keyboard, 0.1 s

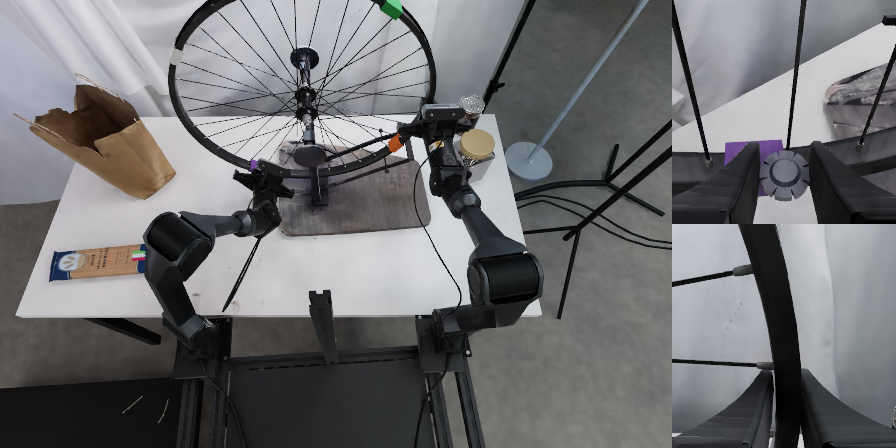R 198 665 652, -7 5 100, 100 6 7, 13. L -215 862 614, -14 36 92, 86 51 -7, 28. Camera 1021, -2 89 46, 100 2 0

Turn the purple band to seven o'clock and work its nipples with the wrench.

R> x4 L> a1 k1 e2 x28
